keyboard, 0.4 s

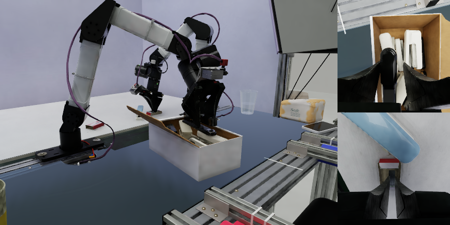R -74 309 1244, -21 96 -20, -64 1 77, 12. L 109 215 722, 35 68 -65, -87 -2 -50, 46. Camera 331, 0 25 97, 100 0 0

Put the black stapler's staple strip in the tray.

R> r1 w1 x12 L> r54 w1 z24
